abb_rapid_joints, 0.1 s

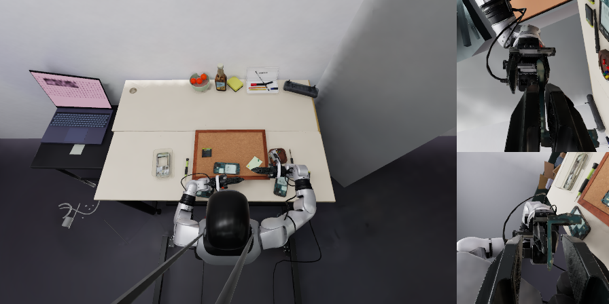R joints -47 -59 26 24 77 66 75, 270 -105 169, 5 100 -2, 40 -4 -91, 33. L joints -25 18 -10 0 95 -64 24, 237 -49 138, 11 -99 7, 37 -3 -93, 5. Camera -46 -2 1002, 44 1 -90, 1 -100 -1
T_ROB_R: MoveAbsJ [-46.7,-58.5,26.2,24.5,76.8,65.9,74.8], vmax, fine, tool0;
T_ROB_R: g_MoveTo 32.9;
T_ROB_L: MoveAbsJ [-25.4,18.5,-10.3,0.1,95.3,-64.5,24.0], vmax, fine, tool0;
T_ROB_L: g_MoveTo 5.4;

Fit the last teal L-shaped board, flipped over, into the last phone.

T_ROB_R: MoveAbsJ [-43.6,-58.4,24.4,20.9,80.2,65.5,69.5], vmax, fine, tool0;
T_ROB_R: g_MoveTo 34.1;
T_ROB_L: MoveAbsJ [-26.9,17.0,-12.4,0.0,97.3,-63.7,25.6], vmax, fine, tool0;
T_ROB_L: g_MoveTo 0.3;
